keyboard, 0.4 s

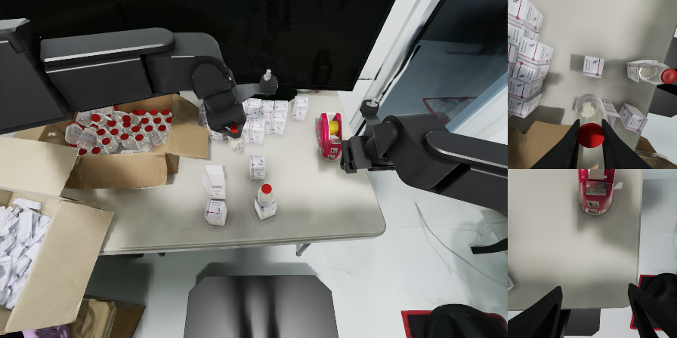R 237 442 266, -1 97 26, 100 -1 8, 65. L -42 382 315, 20 98 4, 24 -1 -97, 21. Base. Camera 591, 0 87 49, 100 0 0

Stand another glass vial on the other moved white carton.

R> z2 L> d13 f19 s2 e3 x4
